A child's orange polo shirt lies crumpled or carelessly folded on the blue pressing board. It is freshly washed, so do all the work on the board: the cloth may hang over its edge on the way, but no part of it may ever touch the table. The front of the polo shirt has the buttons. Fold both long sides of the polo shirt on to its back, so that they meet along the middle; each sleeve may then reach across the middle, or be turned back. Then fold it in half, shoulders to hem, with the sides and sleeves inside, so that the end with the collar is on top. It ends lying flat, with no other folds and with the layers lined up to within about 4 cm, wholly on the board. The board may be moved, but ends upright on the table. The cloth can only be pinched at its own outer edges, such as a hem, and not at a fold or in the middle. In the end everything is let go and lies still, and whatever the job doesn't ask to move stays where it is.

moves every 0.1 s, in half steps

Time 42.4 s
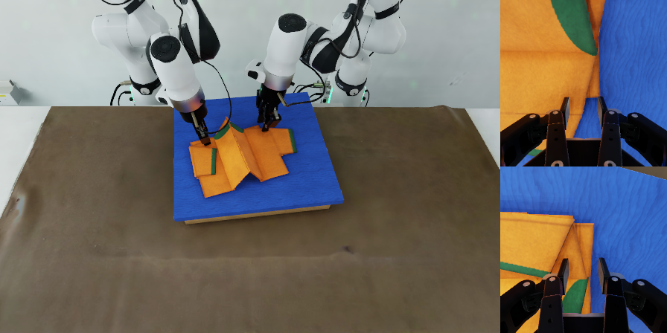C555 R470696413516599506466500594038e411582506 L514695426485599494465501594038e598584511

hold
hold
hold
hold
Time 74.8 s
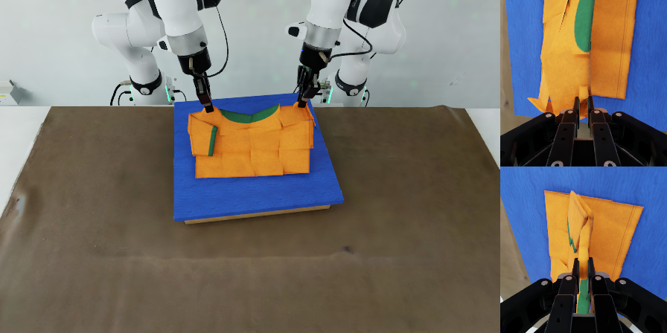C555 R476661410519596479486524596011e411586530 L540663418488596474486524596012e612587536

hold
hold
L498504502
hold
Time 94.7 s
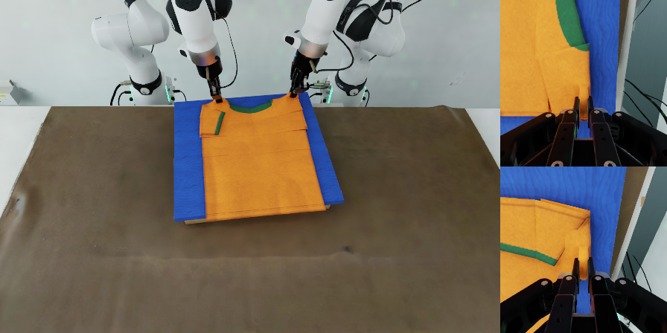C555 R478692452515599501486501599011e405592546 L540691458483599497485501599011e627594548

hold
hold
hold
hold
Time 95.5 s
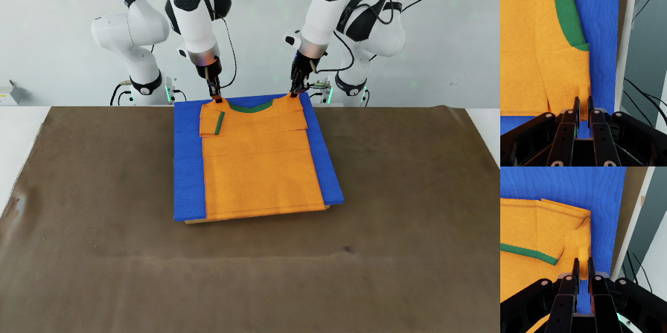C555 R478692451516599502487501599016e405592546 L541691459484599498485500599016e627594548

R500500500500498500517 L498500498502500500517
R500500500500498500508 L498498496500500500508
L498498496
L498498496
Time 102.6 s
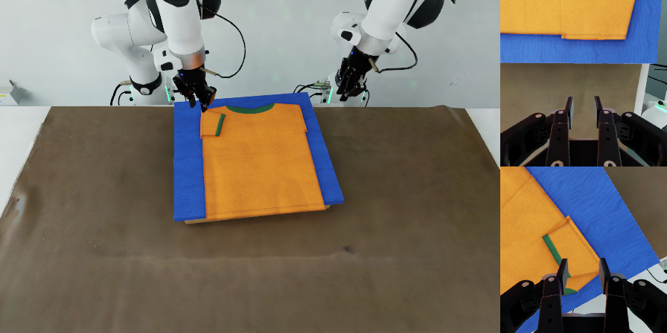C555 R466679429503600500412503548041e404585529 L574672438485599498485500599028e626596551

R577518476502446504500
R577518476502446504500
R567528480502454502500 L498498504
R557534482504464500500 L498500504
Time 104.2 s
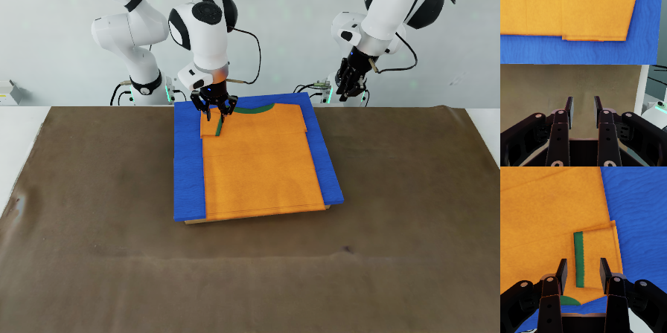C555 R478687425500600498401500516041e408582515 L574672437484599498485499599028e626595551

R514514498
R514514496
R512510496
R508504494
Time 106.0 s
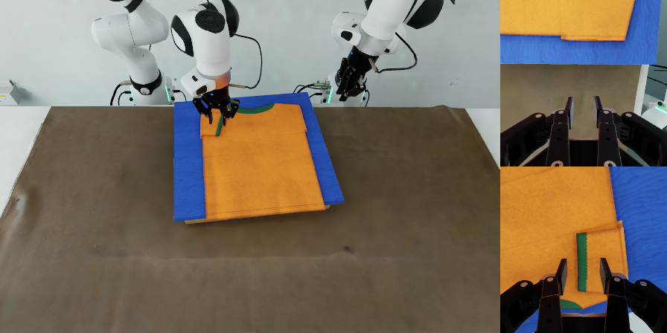C555 R479691425499600501401499515041e409582511 L574672438484599498485500599028e627596551

R500534500
R504534496
R508530494
R508530494
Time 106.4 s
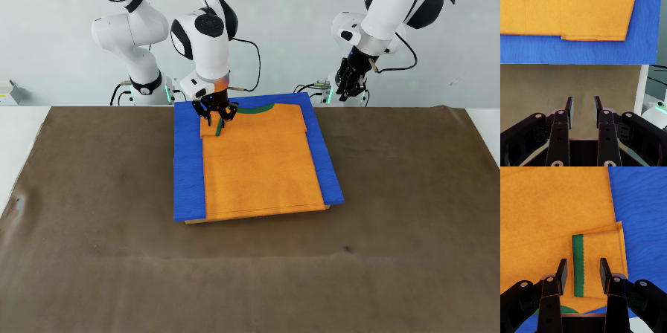C555 R478694426499600501401499515041e409582511 L574672438484599498485500599028e627596551

R510532494
R510530496
R510526496498500498460
R510520496498500498460
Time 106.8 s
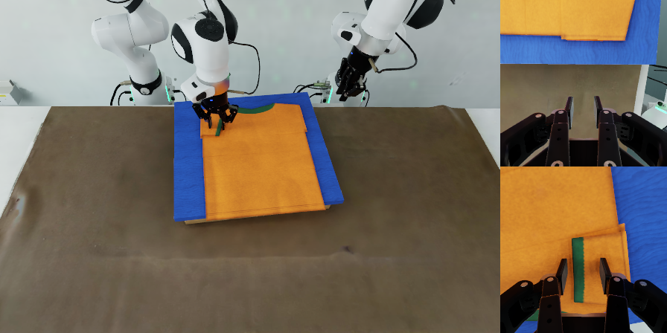C555 R478696426499600501401499514033e410582509 L574672438484599498485500599028e627596551

R510516496498500498460
R510516498498502496474
R510516498498502498488
R510514498498502498488
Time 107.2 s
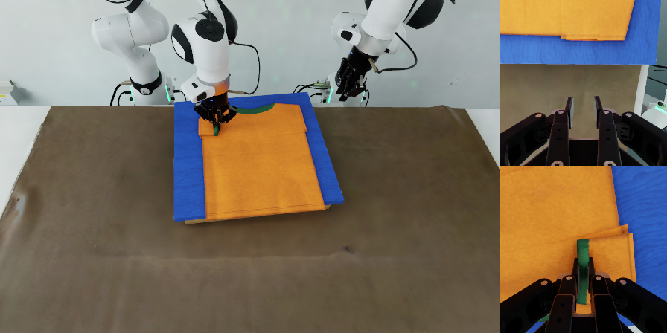C555 R478697425499600500401499514012e410582509 L574672438484599498485500599028e627596551

R508514498500502498488
R508512498
R508512498
R506512498
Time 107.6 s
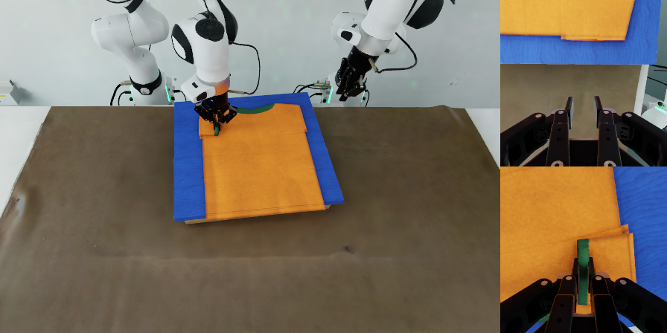C555 R478697425500600500401500514012e410582509 L574672438484599498485500599028e627596551

R506512500
R506512500
R504512500
R504512500
R504512500
R504512500
R504512500
R502512500
R502512500
R502512500
R502512500
R502512500
R502512500
R502512500
R500494502
R498478502
R496434502
R496392504502502498490
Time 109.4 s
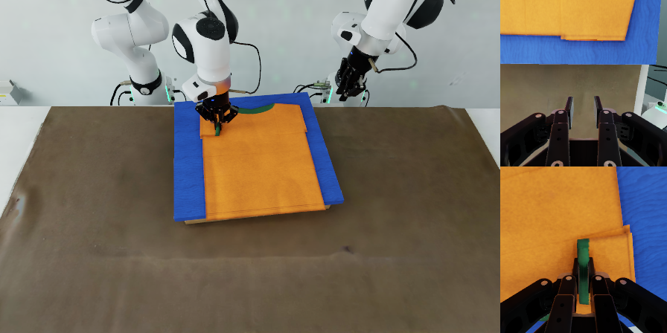C555 R479695425500600500401500514012e410582510 L574672438484599498485500599028e627596552

R500354506502502494490
R502330508502502490490
R518326517502502486490
R531332523503498482490
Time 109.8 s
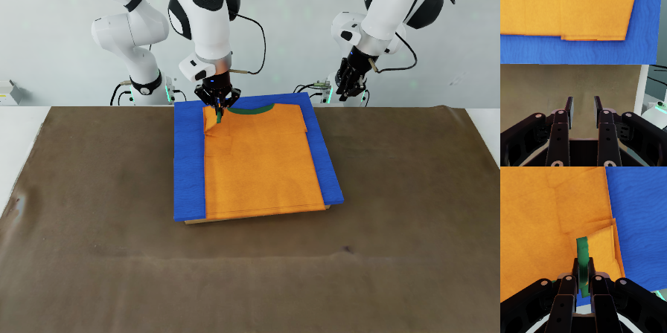C555 R482675423503600499401503516012e408582515 L574672438484599498485500599028e627596552

R551366528505498480490
R565398528507496480490
R561430528506496484490
R565466526506496486490
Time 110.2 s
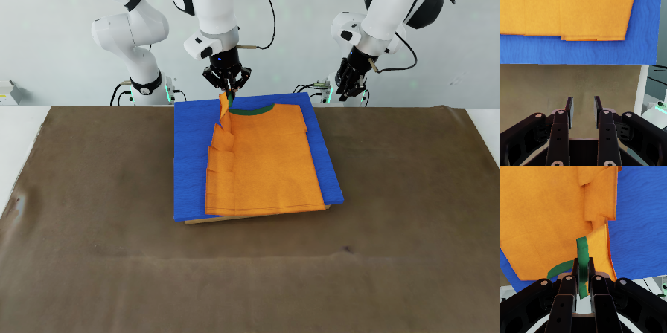C555 R491662425512599498402512515012e407582517 L574672438484599498485500599028e627596552

R575494526508498488490
R581512522508500488490
R584532517508500490490
R580544512506502494490
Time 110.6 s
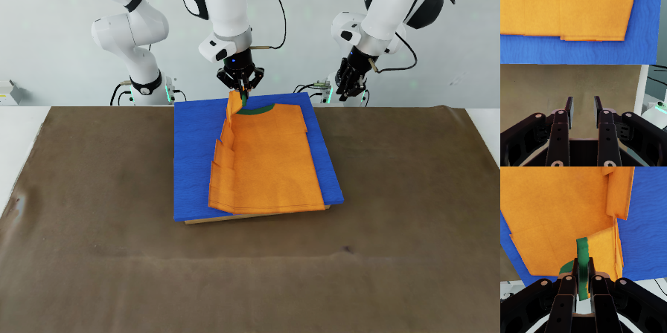C555 R501666428515599500402515514012e409582513 L574672438484599498485500599028e627596551

R576548512506502496490
R568554510506502500490
R560560506504500506490
R554562502502500510490
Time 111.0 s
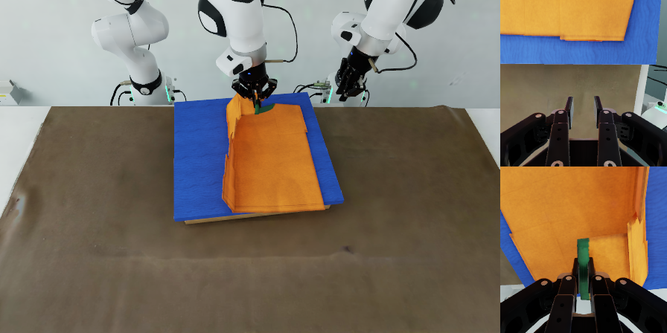C555 R511677430515599501402514514012e413583505 L574672438484599498485499599028e627596551

R546560499500500512490
R540554499500502512490
R532544497500502512490
R524534495500502512490
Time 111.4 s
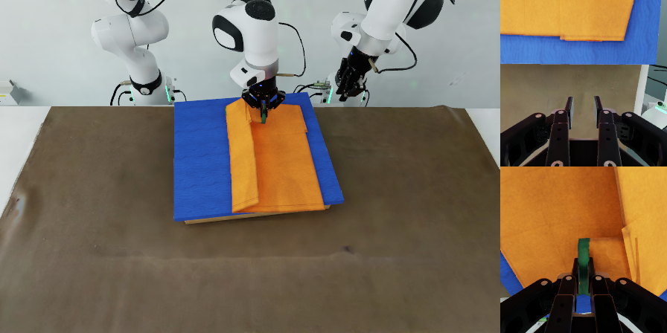C555 R516687431509600501401509514012e417584496 L574672438484599498485499599028e626596551

R520524493500502510490
R516512492500502508490
R512506492498502506490
R508504492498502506490
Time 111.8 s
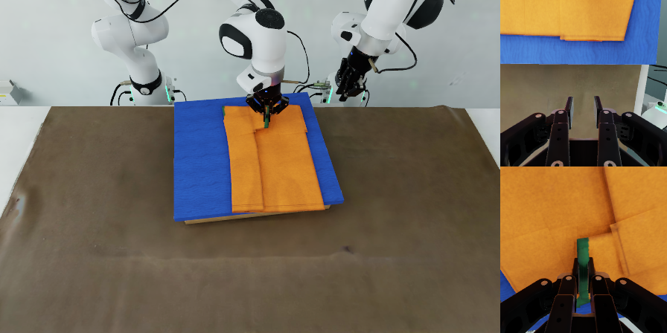C555 R518693431505600501401505514012e420586490 L574672438484599498485499599028e626596551

R506504492498502508490
R506504492498502508490
R506504492498502508490
R506504492500502508490
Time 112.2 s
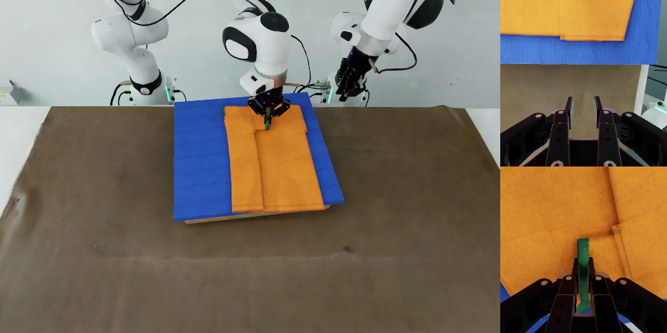C555 R519695431503600500401502514012e421586488 L574672438484599498485499599028e626596551

R502498492
R500492492
R498488492
R496486494
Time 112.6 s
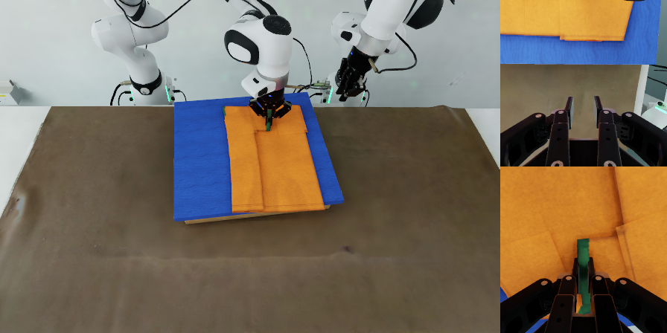C555 R520696431502600501401502514012e422587486 L574672438484599498485499599028e626596551

R496486494
R496488496
R496492496
R498496498
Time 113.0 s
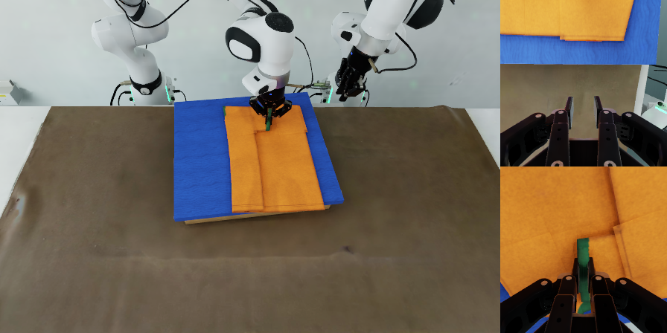C555 R519695431500600500401500515012e422587486 L574672438484599498485499599028e626596551

hold
hold
hold
hold
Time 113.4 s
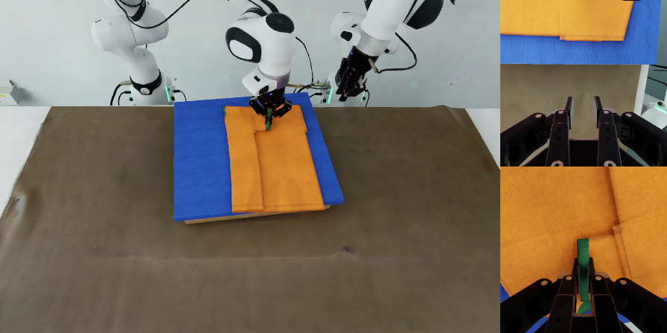C555 R519695431500600501401500515012e422587486 L574672438484599498485499599028e626596551

hold
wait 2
R500498500500498498520
R500500500500498498520
R500500500500498498520
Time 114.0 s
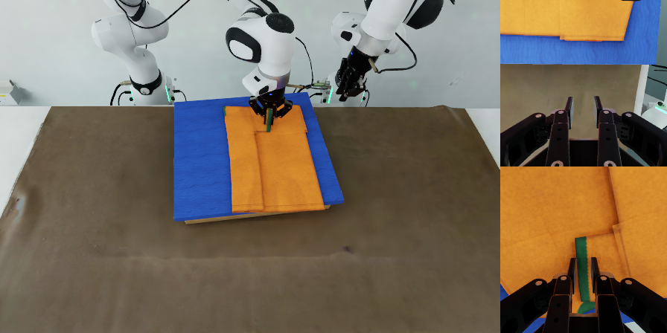C555 R519695431500600501401500515020e422587486 L574672438484599498485499599028e626596551

R500500500500498498511
hold
hold
hold
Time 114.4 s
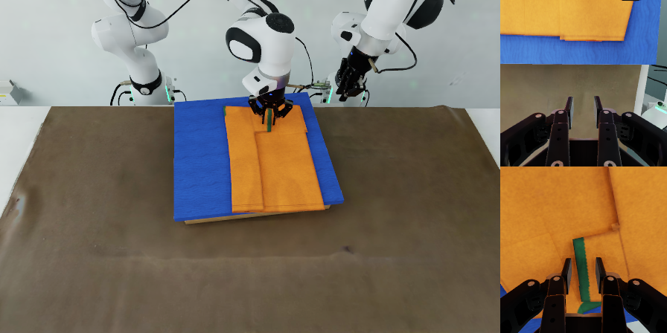C555 R519695430500600501401500515032e422587486 L574672438484599498485499599028e626596551

hold
hold
hold
hold
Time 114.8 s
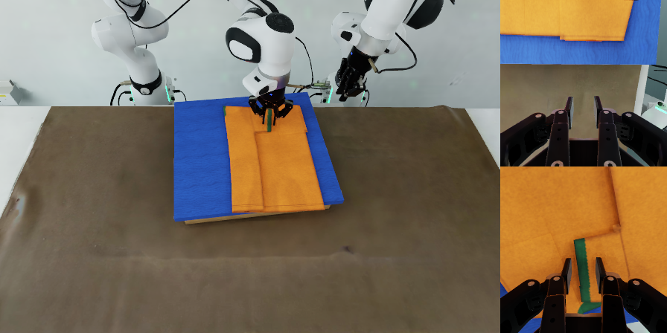C555 R520695430500600500401500514032e422587486 L574672438484599498485499599028e627596551

R498482502 L516498494
R496466504 L532496489
R508448498500498500500 L561492478
R516434492500496502500 L587490471
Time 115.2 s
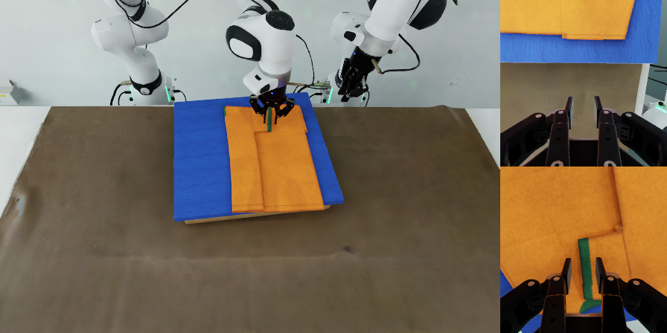C555 R521692429501600500401501513032e422587486 L576672436482598498485499599028e627596551

R520428491500494502500 L603490467
R541444483502488502506 L611490467
R559462474502484504506 L611490469502502494500
R573480468502480504506 L609490469502502492500
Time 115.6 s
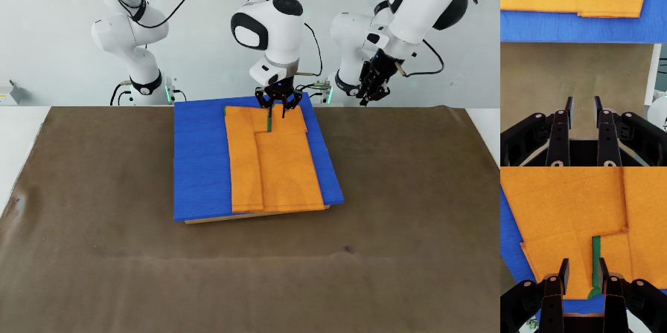C555 R526683427502600498400503507037e424588484 L590670431481598497485500599028e626595551

R587496459504478504500 L611492469502502492500
R594506451504478504500 L611492471504502492500
R594508447504478506500 L611492471504502492500
R581514452504482506506 L607492473504502492500
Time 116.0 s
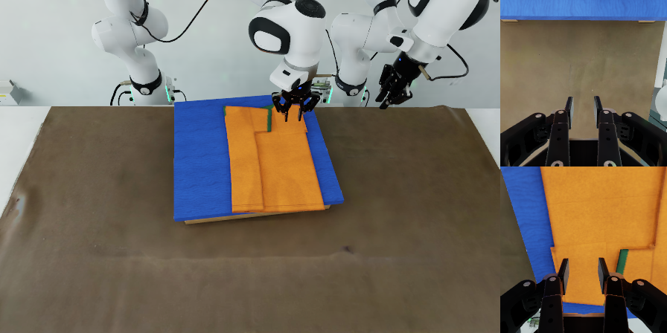C555 R538682422502600499400502495038e431594475 L603669426481598496485501599028e626594548

R565518460504486506506 L597494477504502492500
R551520468504490504506 L587494483504502492500
R537516473502492504500 L574496488504500492500
R527512477500494506500 L566496492504500492500
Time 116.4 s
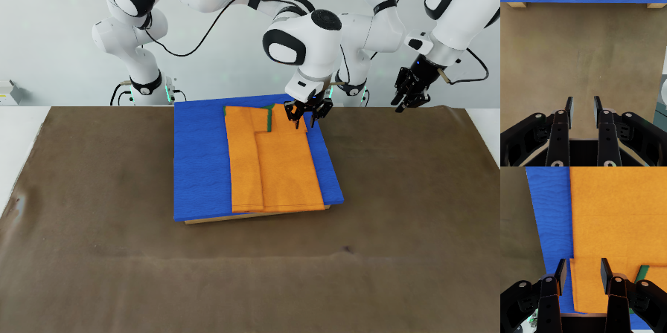C555 R546685418503600501401503489043e437601468 L612668423481598496485501599028e625592545

R519506481498496506500 L554498496504502494500
R512508484498498506500 L550498499504502494500
R506512488 L548498501504502494500
R502516490 L546498501504502492500
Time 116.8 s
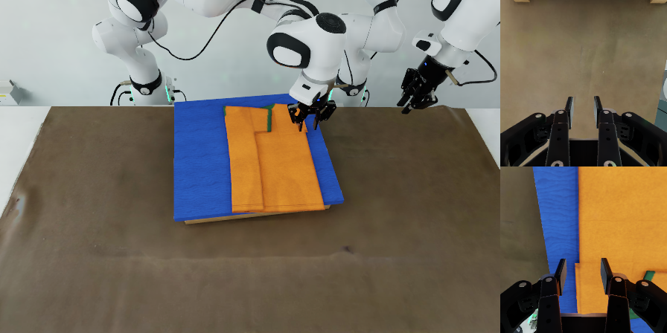C555 R548687417502600501401502488043e439603466 L616668421481598496485501599028e625591543

R500520490 L546500501504502492500
R500520490 L546500501504502492500
R502520488 L544500503504502494500
R502514488 L540500505504502494500
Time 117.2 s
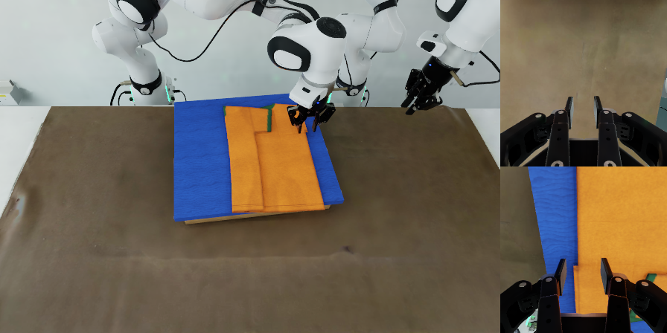C555 R548689417501600501401501488043e440604466 L618667420481598496485501599028e625591542

R502510490 L534500507504502494500
R504506490 L530500509504502492500
R504504490 L528500509504502492500
R504504490 L524500507502500494500
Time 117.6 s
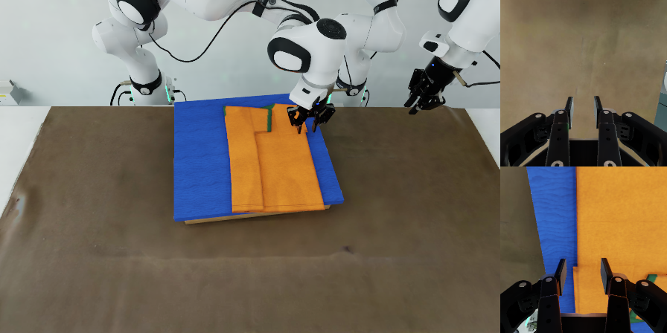C555 R548689417501600501401501488043e440604465 L621667421483599498486500599028e625591542

R504504488 L516500504
R504504490 L508502502
R504504494
R502502498
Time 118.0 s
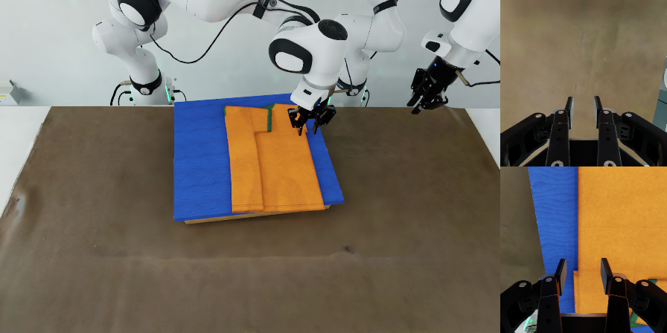C555 R548690416501600500401501487043e440605465 L623667421484599498485500599028e624591542

hold
hold
R496496502
R496496502
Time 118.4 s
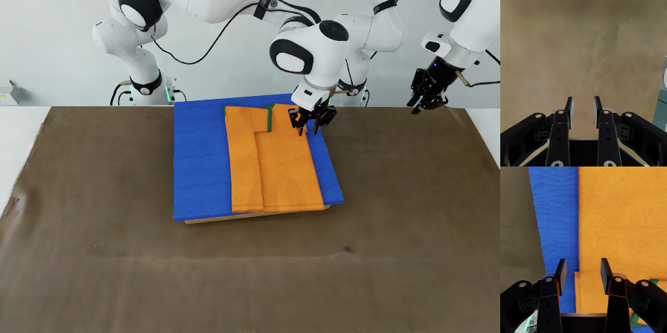C555 R549690415500600500401500488043e441606465 L623667421484599498485500599028e624591542

hold
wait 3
R502514500
R504526500
R506536500500502500500
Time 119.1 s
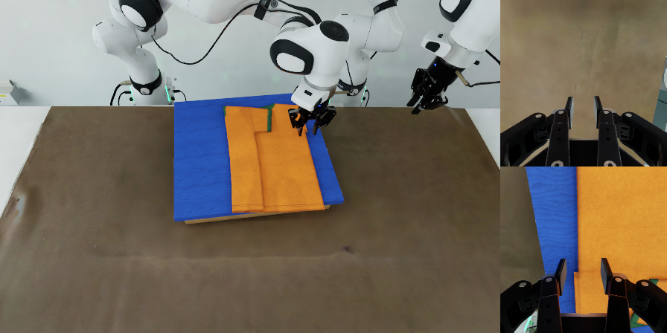C555 R548691416499600500401499488043e441606464 L623667421484599498485500599028e624591542

R506540500
R508538498
R508532496
R506526496
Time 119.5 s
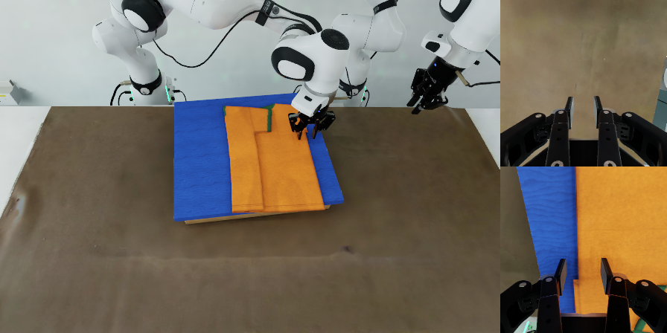C555 R549696416498600501401498489043e442608463 L623667421484599498485500599028e624591542

R506524498
R504524498
R504524498
R504518498498500496460
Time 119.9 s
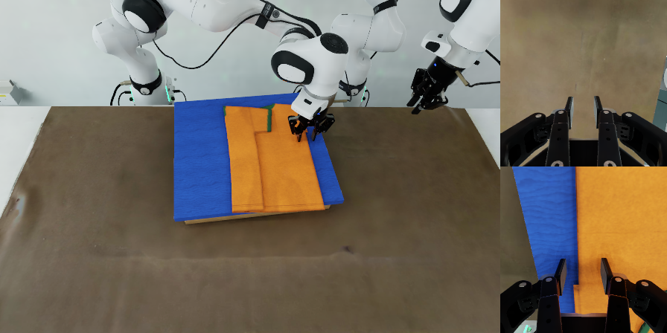C555 R549698416498600501401498489043e443608463 L623667421484599498485500599028e624591542

R504514498498500496460
R504510498498500496460
R506510502500500496473
R500512502500500496488
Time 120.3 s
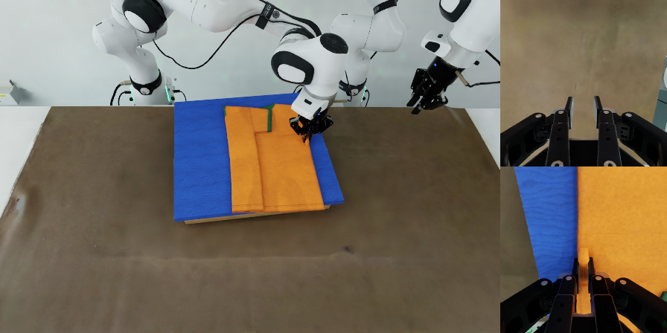C555 R549698415499600500401499489012e443608463 L623667421484599498485500599028e624591542

R500512500500500498488
R498512502500500498488
R498512502
R498512502
R498510502
R498510502
R498510502
R498510502
R498510502
R496510502
R496510502
R496510502
R496510502
R496510502
R496510502
R496510502
R496510502
R496510502
R496510502
R492494502
R486478502
R474438501
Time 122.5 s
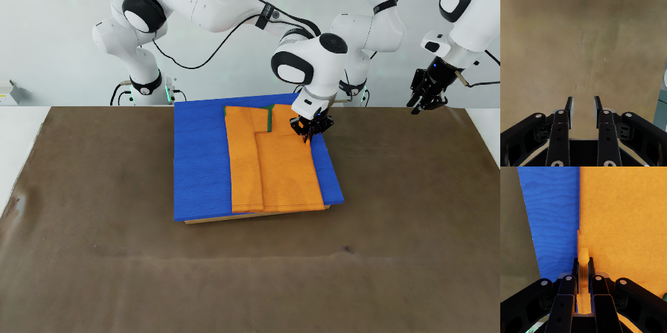C555 R550698415500600500401500489012e442608463 L622668421484599498485500599028e624591542

R462398499
R446364500502500496490
R434342506504498492490
R424338510504496488490
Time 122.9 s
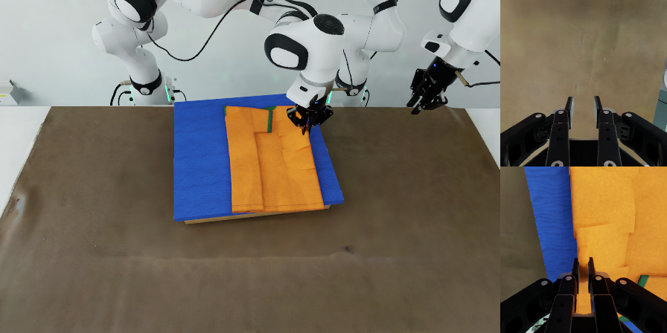C555 R546685412503600499400503492012e438603466 L622668421484599498485500599028e624591542

R414346511504494486490
R404364513505494482490
R396378515507494478490
R394422515505494472490
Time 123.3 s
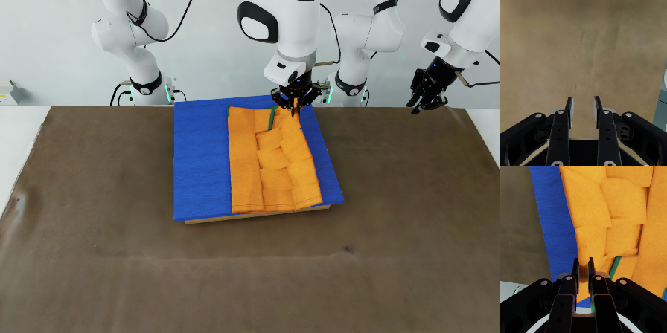C555 R534663411514599502401514492012e426592476 L622668421484599498485500599028e624591542

R398460513503494464490
R408510513501496462490
R414544513499496462490
R432546514497498470490
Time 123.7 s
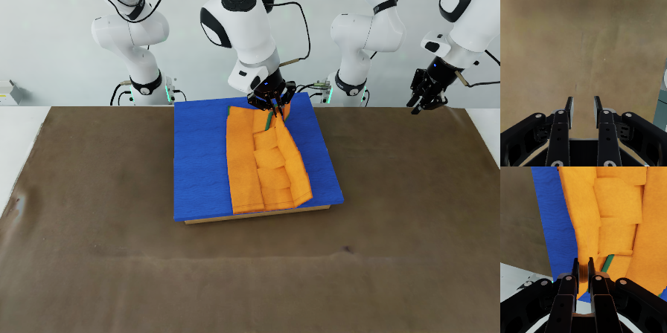C555 R523665410533594506406534492012e417585489 L622668421484599498485500599028e624591542

R442552514497498470490
R454552515497498468490
R462544513497496468490
R466542511497496472490
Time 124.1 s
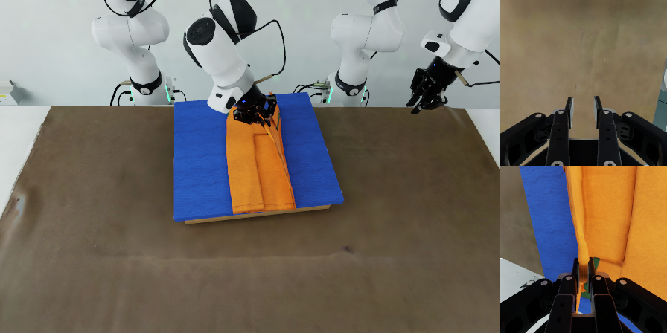C555 R516677410547588506412548493012e414584494 L622667421484599498485500599028e624591542

R474534511497496474490
R484524510497496476490
R490514510497496478490
R496504510497496480490
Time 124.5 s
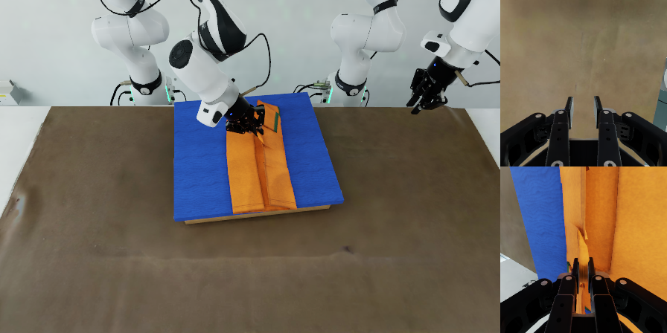C555 R512685410556583506418556494012e414584494 L622667421484599498485500599028e624591542

R502496510496494484490
R504496512496494488490
R506498512498494488490
R506502514498494488490
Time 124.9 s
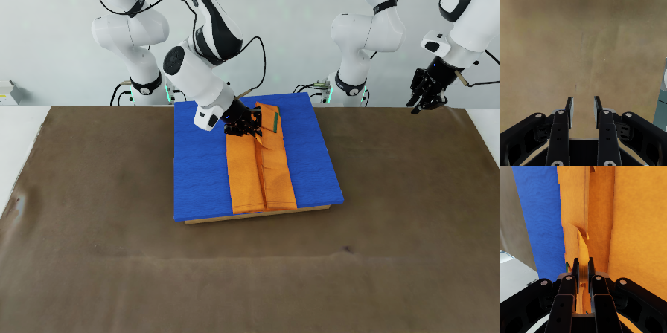C555 R511687410560580506420560495012e414584494 L622667421484599498485500599028e625591542

R506506512498494488490
R506508512498494490490
R506510512498494490490
R508508512498494492490
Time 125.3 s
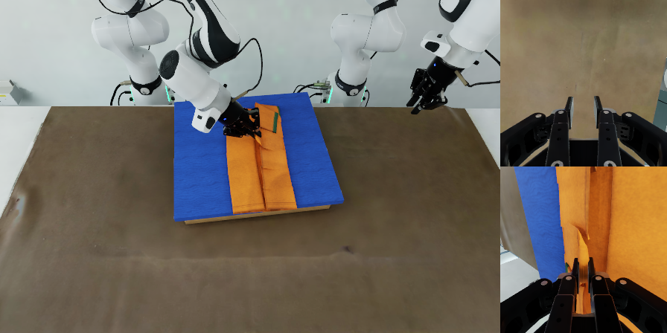C555 R511688410563578506423563495012e414584494 L622667421484599498485500599028e625591542

R508506512498494494490
R508504512498492496490
R510504512498492496490
R510504512498492496490
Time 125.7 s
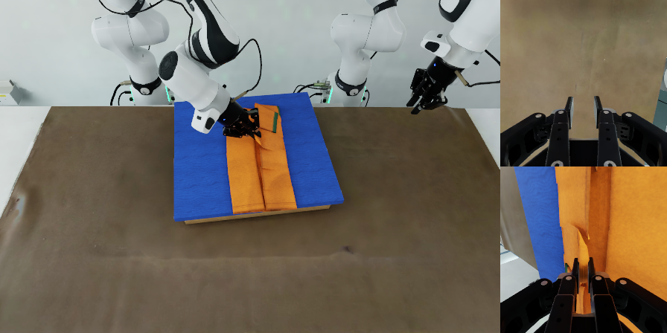C555 R511688410563577506423563494012e414584494 L622667421484599498485500599028e625591542

R510502512498494496490
R510502510498494496490
R508502508
R506502504
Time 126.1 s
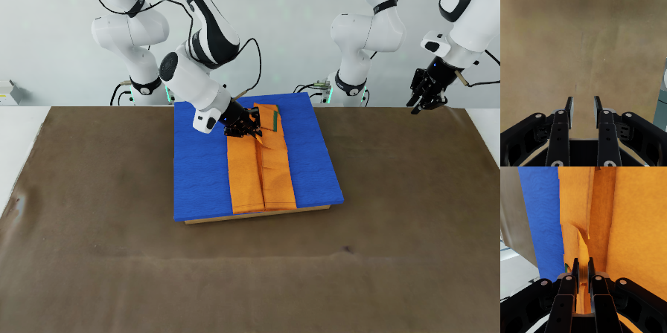C555 R511688411564576507424565492012e414584494 L622667421484599498485500599028e625591542

R502500502
hold
hold
hold
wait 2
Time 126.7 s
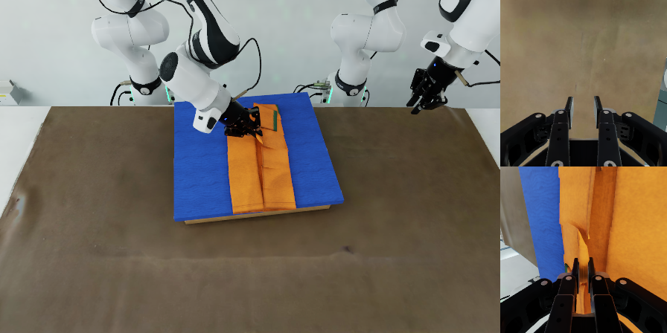C555 R512689412564576507424565491012e414584494 L622667421484599498485500599028e625591542

R502500500502500500520
R502500500502500500520
R502500500502500500520
R502496498500500500511
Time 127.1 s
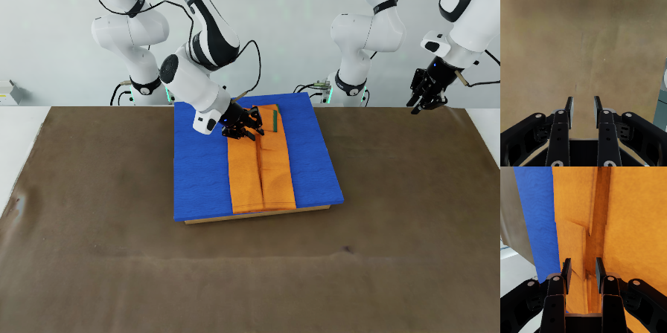C555 R511690412564577508424564492032e414584493 L622667421484599498485500599028e625591542

R504486494
R506482492
R506482492
R504486494
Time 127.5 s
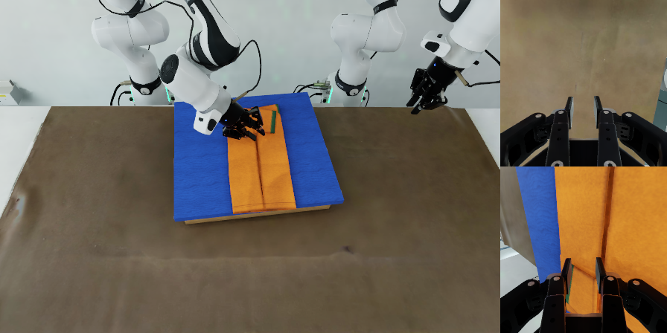C555 R512689411564576507424565492032e414584493 L622667421484599498485500599028e625591542

R500490498
R498496502
R496498502
R484484502 L484502506500500502500
R474472501 L468504509
